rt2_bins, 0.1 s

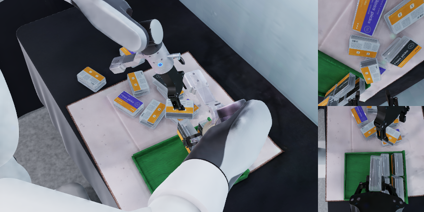R 464 -151 144, 1 49 -87, 100 -8 -4, 29. L 525 2 120, 37 -21 -91, 69 72 11, 69. Camera 141 -550 932, 30 54 -79, 88 -48 0

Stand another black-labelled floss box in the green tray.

0 126 133 125 128 127 132 255 132 128 123 129 136 138 0
